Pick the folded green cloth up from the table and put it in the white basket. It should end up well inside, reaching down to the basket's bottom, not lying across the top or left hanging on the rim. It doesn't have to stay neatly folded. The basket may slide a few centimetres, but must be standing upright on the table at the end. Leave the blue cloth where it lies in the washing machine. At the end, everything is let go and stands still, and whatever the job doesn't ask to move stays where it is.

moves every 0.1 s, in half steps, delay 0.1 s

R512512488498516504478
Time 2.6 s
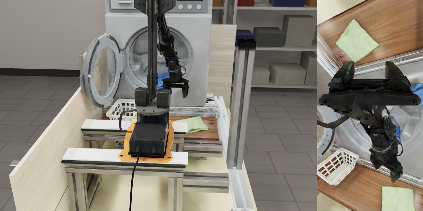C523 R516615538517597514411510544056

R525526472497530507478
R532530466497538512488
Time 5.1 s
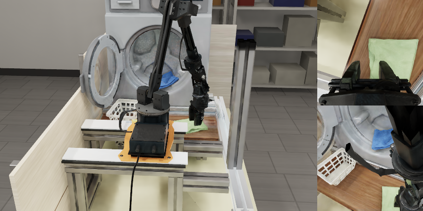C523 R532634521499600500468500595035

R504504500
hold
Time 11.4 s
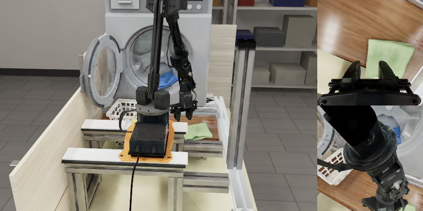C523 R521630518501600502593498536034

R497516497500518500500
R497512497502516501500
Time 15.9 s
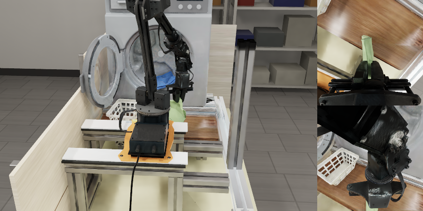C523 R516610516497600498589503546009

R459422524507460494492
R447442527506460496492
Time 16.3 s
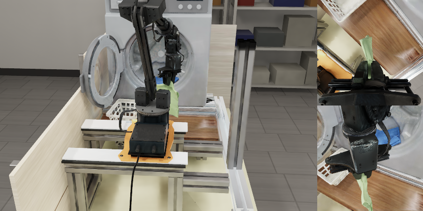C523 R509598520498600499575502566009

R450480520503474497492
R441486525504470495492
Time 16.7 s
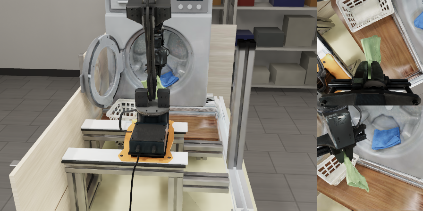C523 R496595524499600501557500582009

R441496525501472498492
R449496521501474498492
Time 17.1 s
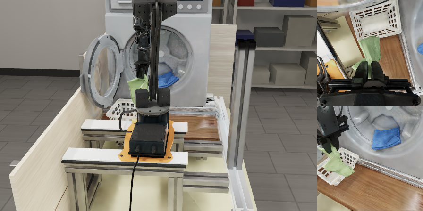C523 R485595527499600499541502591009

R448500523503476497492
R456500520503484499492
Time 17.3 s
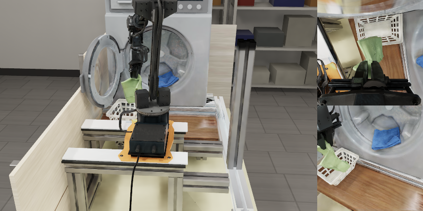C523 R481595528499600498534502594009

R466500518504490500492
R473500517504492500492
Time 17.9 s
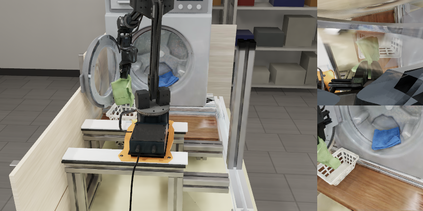C523 R471596532499600498524502597009

R486496511503498499492
R486496511504496500492
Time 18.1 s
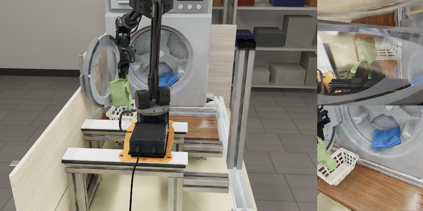C523 R470597532499600498523502597009

R489496510
R494494508
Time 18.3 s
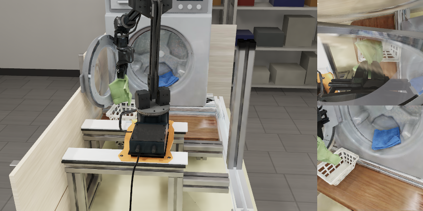C523 R468597533499600498521502598009

R499494506
R500494504
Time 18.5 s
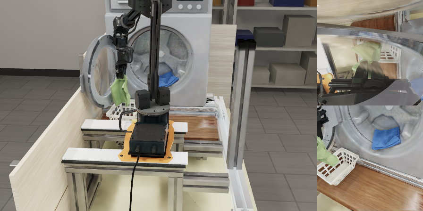C523 R468597533499600498521502598009

R499494506
R499494506
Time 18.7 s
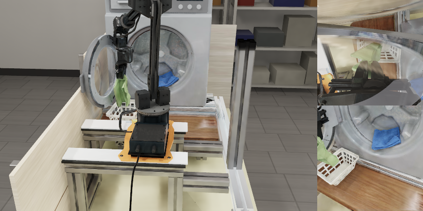C523 R468597533499600498521502598009

R500496504
hold
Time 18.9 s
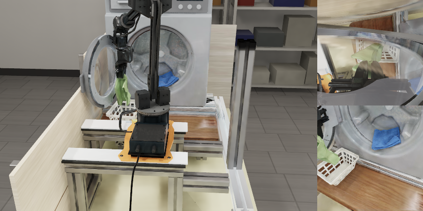C523 R468597534500600499522501598009

hold
hold
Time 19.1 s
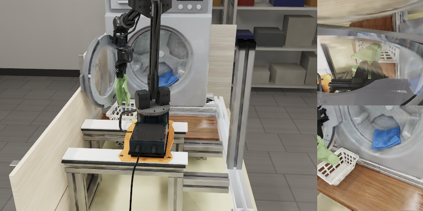C523 R468597534500600499522501598009

hold
hold
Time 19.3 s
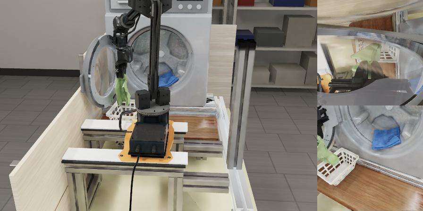C523 R468597534500600499522501598009

hold
hold
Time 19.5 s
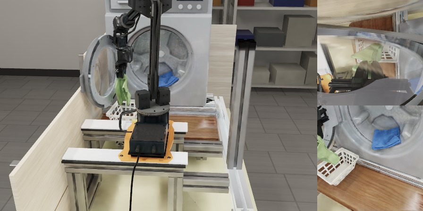C523 R468597534500600499522501598009

hold
hold
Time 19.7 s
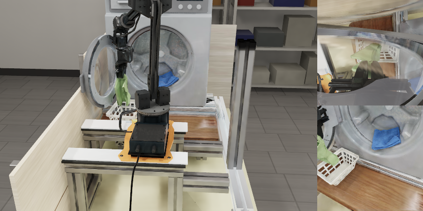C523 R468597534500600499522501598009

hold
hold
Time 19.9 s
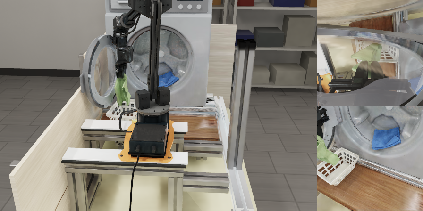C523 R468597534500600499522501598009

hold
hold
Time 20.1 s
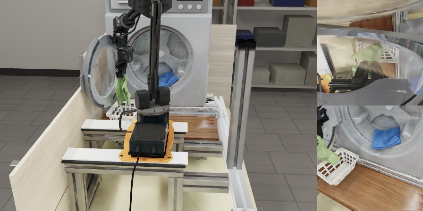C523 R468597534500600499522501598009

hold
hold
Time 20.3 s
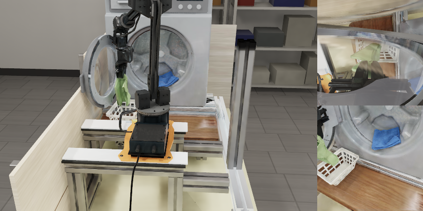C523 R468597534500600499522501598009

hold
hold
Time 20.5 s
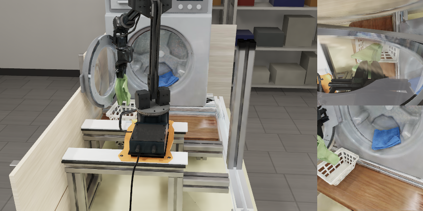C523 R468597534500600499522501598009

hold
hold
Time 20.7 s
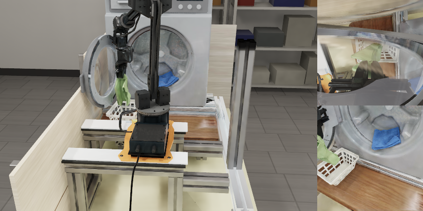C523 R468597534500600499522501598009

hold
hold
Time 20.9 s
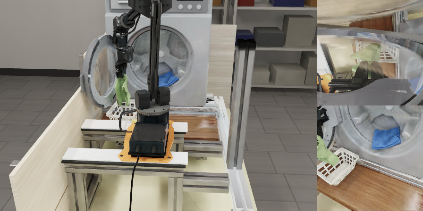C523 R468597534500600499522501598009

hold
hold
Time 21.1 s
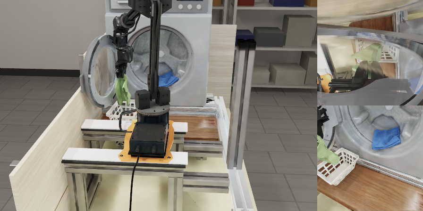C523 R468597534500600499522501598009

hold
hold
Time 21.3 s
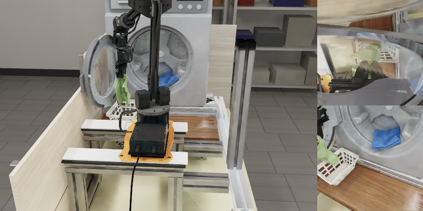C523 R468597534500600499522501598009

hold
hold
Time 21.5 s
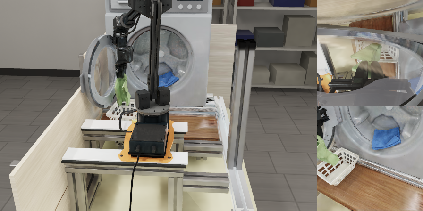C523 R468597534500600499522501598009

hold
hold
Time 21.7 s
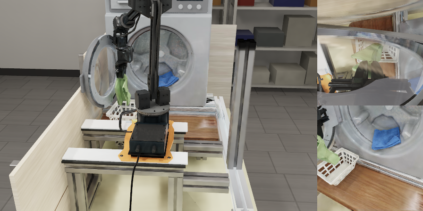C523 R468597534500600499522501598009

hold
hold
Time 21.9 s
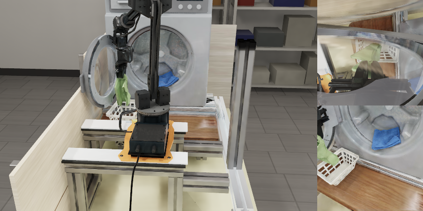C523 R468597534500600500522501598009

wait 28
R498528505
R495558511
R499554506
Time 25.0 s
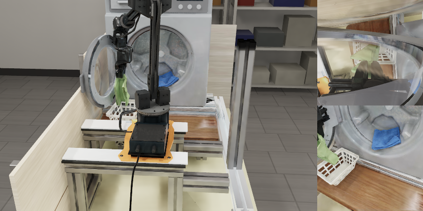C523 R467598536498600503522497598009

R505558509493498497492
R507562518
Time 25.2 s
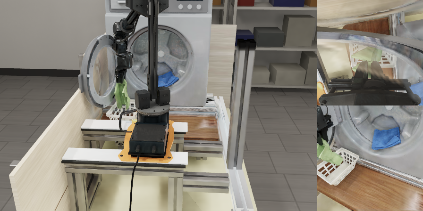C523 R467602537498600503522498597009

R508560521
R508548517
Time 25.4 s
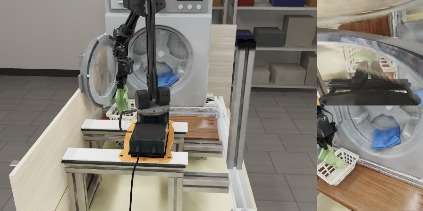C523 R467610539499600501522499598009

R501534494
R496524474
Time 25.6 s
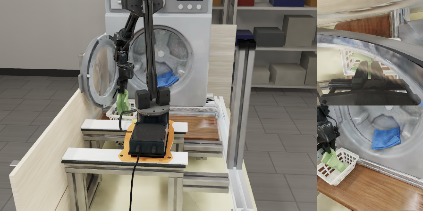C523 R468614540500600501521499598009

R492524459
R492528448
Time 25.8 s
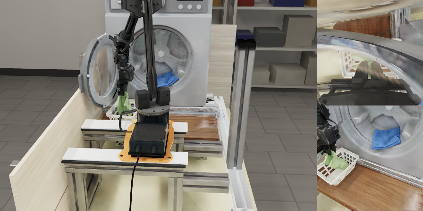C523 R467616539500600501521499598009

R495536456
R497538468
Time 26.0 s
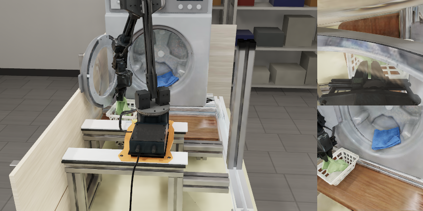C523 R466619534500600501521499598009

R500528480
R502530486
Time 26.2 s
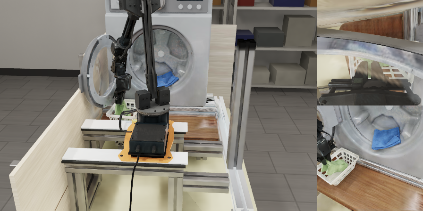C523 R466621533499600502520498598009

R501530492
R504530491
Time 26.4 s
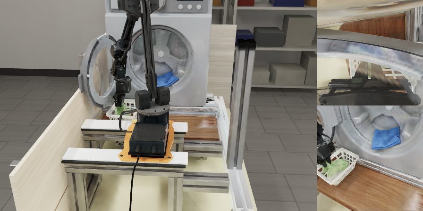C523 R465624532499600503520498598009

R503524493
R503516493
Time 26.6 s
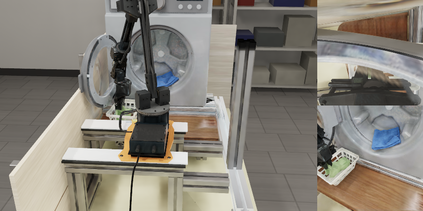C523 R465626532499600502520498598009

R503514493
R504518495
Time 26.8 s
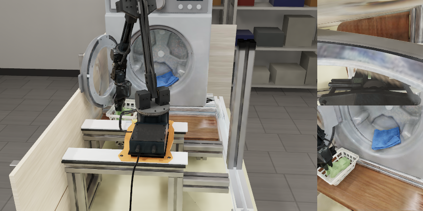C523 R465627532499600502520498598009

R504520495
R505520493
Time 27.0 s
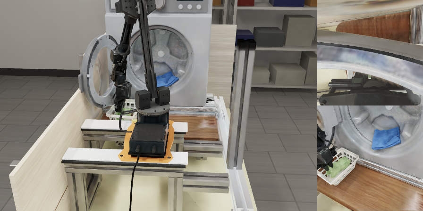C523 R465629532499600502520498598009

R503514493
R502508495
